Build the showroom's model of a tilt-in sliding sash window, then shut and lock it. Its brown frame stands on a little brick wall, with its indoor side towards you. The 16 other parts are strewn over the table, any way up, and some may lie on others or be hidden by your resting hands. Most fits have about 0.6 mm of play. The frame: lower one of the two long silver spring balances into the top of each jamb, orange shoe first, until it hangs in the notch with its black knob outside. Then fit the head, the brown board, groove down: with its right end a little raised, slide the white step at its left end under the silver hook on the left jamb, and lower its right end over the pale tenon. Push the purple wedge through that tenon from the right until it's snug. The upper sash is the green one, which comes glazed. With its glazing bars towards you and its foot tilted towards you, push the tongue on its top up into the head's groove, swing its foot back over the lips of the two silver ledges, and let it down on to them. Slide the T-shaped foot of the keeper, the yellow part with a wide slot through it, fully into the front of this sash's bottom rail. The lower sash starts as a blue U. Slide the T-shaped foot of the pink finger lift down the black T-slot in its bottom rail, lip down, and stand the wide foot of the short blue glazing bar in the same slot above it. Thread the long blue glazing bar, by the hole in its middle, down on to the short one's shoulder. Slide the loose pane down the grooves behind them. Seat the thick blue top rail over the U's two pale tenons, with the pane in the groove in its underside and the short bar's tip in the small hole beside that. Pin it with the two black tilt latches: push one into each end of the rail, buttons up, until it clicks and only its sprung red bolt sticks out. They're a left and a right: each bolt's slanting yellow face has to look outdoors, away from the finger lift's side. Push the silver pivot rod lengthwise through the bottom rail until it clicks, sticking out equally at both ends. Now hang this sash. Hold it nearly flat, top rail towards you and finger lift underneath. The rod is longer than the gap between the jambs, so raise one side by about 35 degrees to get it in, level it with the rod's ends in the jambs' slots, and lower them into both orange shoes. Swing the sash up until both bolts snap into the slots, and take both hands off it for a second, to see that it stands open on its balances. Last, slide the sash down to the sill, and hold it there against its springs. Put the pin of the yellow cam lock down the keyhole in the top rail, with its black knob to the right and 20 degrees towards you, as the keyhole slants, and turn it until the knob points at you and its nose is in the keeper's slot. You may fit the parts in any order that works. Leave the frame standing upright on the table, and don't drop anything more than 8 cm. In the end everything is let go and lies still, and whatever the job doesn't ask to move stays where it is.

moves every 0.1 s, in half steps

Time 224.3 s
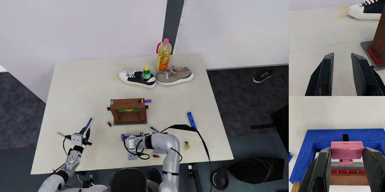C562 R488745303499596528400502492034e530679285 L427720315515520597599503484021e414681237

R497520503
R497518503
R497514501
R498510499
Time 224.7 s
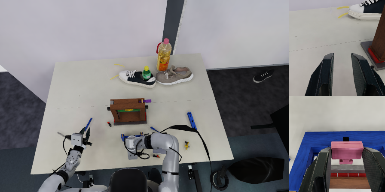C562 R488747303499596528400502492034e529680286 L427720315515520597599503484021e414681237

R497506497
R497504497
R497504497
R497504497
R497502497
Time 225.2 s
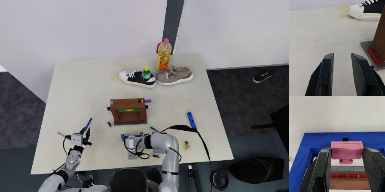C562 R487747303499596527400502491034e529681286 L427720314515520597599503484021e414681237

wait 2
R499504497
R498506499
R500506500502498501490
R499508502
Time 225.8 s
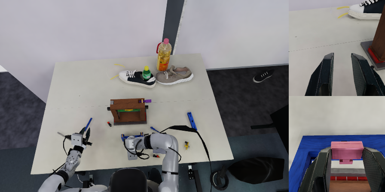C562 R487748303499596527400501491034e529681286 L427720314515520597599503484021e414681237

R501504503
hold
hold
hold
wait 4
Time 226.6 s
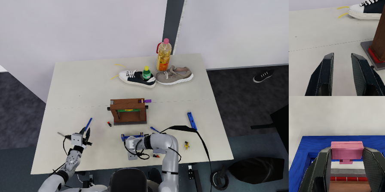C562 R487749303499596527400501490034e529682286 L427720314515520597599503484021e414681237

R500502500
hold
R500504500
R500504500
R500506500
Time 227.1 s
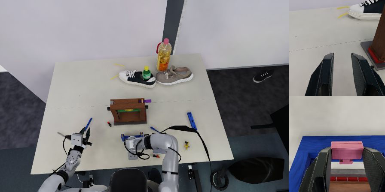C562 R487749303499596528400501491034e529682286 L427720314515520597599503484021e414681237

R500504500
R500504500
R498504499
R498506499
R498506499
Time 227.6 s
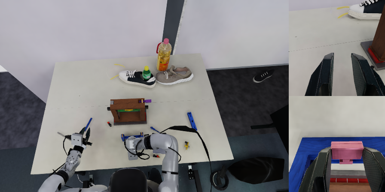C562 R487750303499596528400501490034e529682286 L427720314515520597599503484021e414681237

R500506500
R500508500
R498508499
R500506500
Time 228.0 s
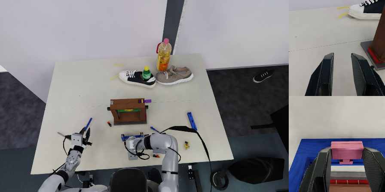C562 R487751303499596528400501491034e528683286 L427720314515520597599503484021e414681237

hold
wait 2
R498506499
R498512499
R500516500
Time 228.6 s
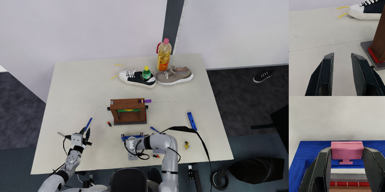C562 R487752303499596528400501490034e528684286 L427720314515520597599503484021e414681237

R501516498
R501516498
R501510498
R500504500
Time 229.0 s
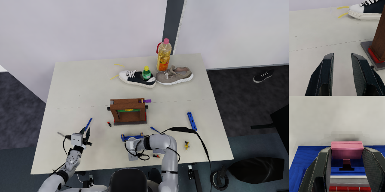C562 R487754303499596528400501490034e528685286 L427720314515520597599503484021e414681237

hold
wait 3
R500500500500500500518
R500500500500500500518
R500500500500500500514
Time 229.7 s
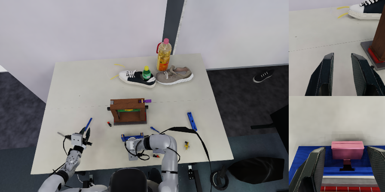C562 R487755303499596528400501491049e528685286 L427720314515520597599503484021e414681237

hold
hold
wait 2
R500484496
R500470489
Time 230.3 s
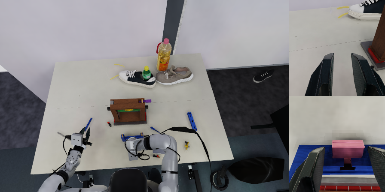C562 R488753303499596528400501491050e528685286 L427720314515520597599503484021e414681237

R499456487
R498454484
R503466477490508509482
R506478470483516517482
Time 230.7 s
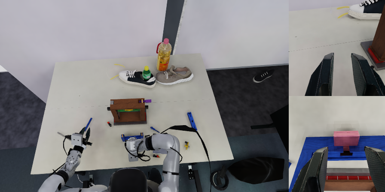C562 R488747300497597526400499493038e531681285 L427720314515520597599503484021e414681237

R508482464475522524490
R507482462474524528500
R508480460474524528500
R507478462474524528500
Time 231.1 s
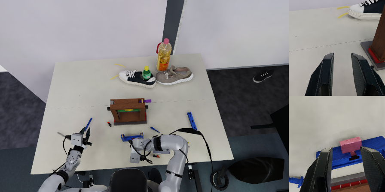C562 R491744295486598513402484510032e541681283 L427720314515520597599503484021e414681237

R510478465474526528500
R511476468474526528500
R512476470474526526500
R511476472472526526500
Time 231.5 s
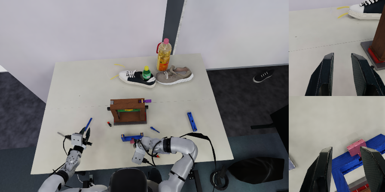C562 R494741291474596504408474529032e549681280 L427720314515520597599503484021e414681237

R513476477472528526500
R515476480474528526500
R514478486474528526500
R515478489474528526500
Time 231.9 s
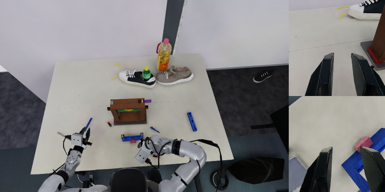C562 R498738289460592496420467550032e558681274 L427720314515520597599503484021e414681237

R515480495474528526500
R516480504477530525500
R513480510476530527500
R513480516478532528500
